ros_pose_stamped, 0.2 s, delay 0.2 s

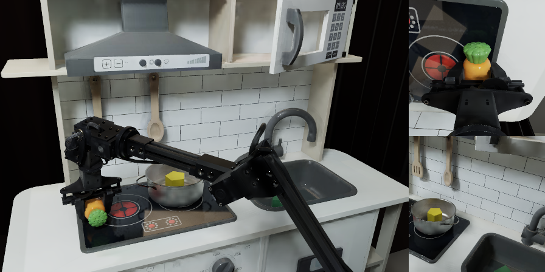R 374 274 28, 18 1 -98, -5 100 0, 34. Camera -194 333 385, 84 -40 -37, -42 -91 3
pose: {position: {x: 0.3738, y: 0.2743, z: 0.0284}, orientation: {x: -0.023, y: 0.996, z: 0.002, w: 0.092}}
gripper: {position: 0.0345}

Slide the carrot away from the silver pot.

pose: {position: {x: 0.3640, y: 0.2840, z: 0.0278}, orientation: {x: -0.027, y: 0.995, z: 0.004, w: 0.098}}
gripper: {position: 0.0000}
